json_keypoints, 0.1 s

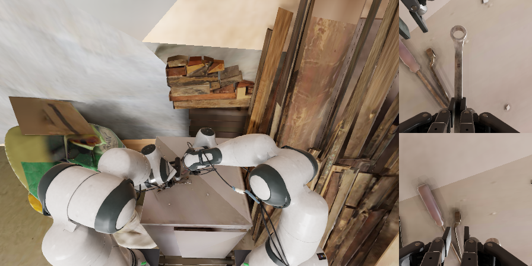R 466 39 93, -10 23 -97, -90 -43 -1, 22. L 397 142 77, -1 -23 -97, -100 -8 3, 11. Camera -61 11 1107, 63 -2 -78, 1 -100 3
{"right": {"points": [477.2, 11.3, 209.6, 484.6, 47.7, 93.6, 446.5, 29.7, 93.2]}, "left": {"points": [398.2, 169.7, 194.1, 381.2, 141.2, 77.7, 412.5, 143.6, 76.8]}}

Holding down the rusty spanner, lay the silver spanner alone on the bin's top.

{"right": {"points": [455.8, -14.4, 242.5, 478.6, 31.2, 126.3, 404.6, -5.3, 126.7]}, "left": {"points": [369.3, 143.1, 199.1, 360.6, 116.0, 82.1, 380.5, 117.2, 82.0]}}
